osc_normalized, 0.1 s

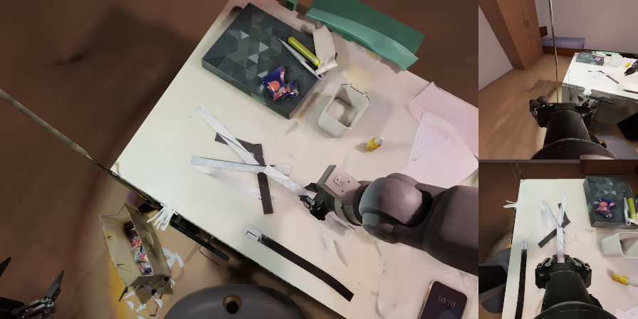R 423 -182 41, 24 28 -93, 79 -61 2, 21. L 297 343 155, 77 -21 -60, -27 -96 -1, 102. Camera 303 -30 890, 23 -1 -97, -5 -100 0

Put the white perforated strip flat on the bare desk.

[-0.055, -0.113, -0.019, 0.001, -0.004, 0.014, 0.64, 0.000, 0.000, 0.000, 0.000, 0.000, 0.000, -1.00]
